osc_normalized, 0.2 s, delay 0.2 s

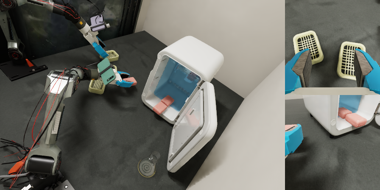R 523 -13 83, 94 -11 -32, -12 -99 -1, 54. L 465 242 120, 66 -14 -74, -21 -98 0, 86. Camera 14 -653 786, 52 50 -69, 83 -50 27

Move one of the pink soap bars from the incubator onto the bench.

[0.030, 0.044, -0.086, -0.002, -0.004, -0.008, 0.48, -0.002, -0.002, 0.003, 0.000, 0.000, 0.000, -0.09]
